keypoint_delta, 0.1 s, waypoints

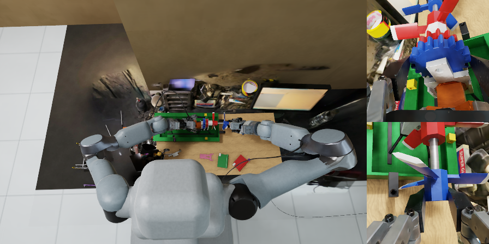R 263 1188 355, -49 79 37, 1 -41 91, 26. L 112 1184 354, 89 43 16, -1 36 -93, 67. Camera 1460, -1 96 29, 100 1 0

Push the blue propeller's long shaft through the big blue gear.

R494499500499494513498506488 L500498501500501504500504496
